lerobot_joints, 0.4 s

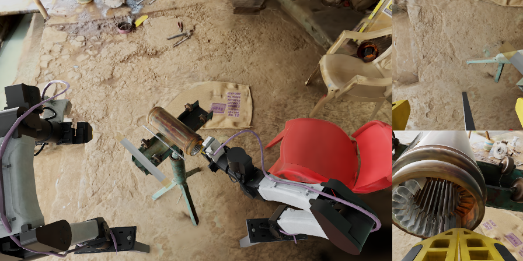R joints 42 73 22 34 1 -12, 275 -62 844, 72 63 -30, 69 -69 21, 0. L joints 13 78 97 -84 5 11, 272 357 992, 42 0 -91, 1 -100 0, 94. Camera -92 -19 1583, 52 -2 -86, -6 -100 -1
{"right_j1.pos": 42.5, "right_j2.pos": 73.1, "right_j3.pos": 21.6, "right_j4.pos": 34.1, "right_j5.pos": 1.1, "right_j6.pos": -12.3, "right_grip.pos": 0, "left_j1.pos": 12.6, "left_j2.pos": 78.2, "left_j3.pos": 96.7, "left_j4.pos": -84.3, "left_j5.pos": 5.0, "left_j6.pos": 10.7, "left_grip.pos": 100}

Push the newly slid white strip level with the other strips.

{"right_j1.pos": 42.7, "right_j2.pos": 73.8, "right_j3.pos": 21.8, "right_j4.pos": 34.7, "right_j5.pos": 1.2, "right_j6.pos": -12.1, "right_grip.pos": 0, "left_j1.pos": 12.6, "left_j2.pos": 78.2, "left_j3.pos": 96.7, "left_j4.pos": -84.3, "left_j5.pos": 5.0, "left_j6.pos": 10.7, "left_grip.pos": 100}
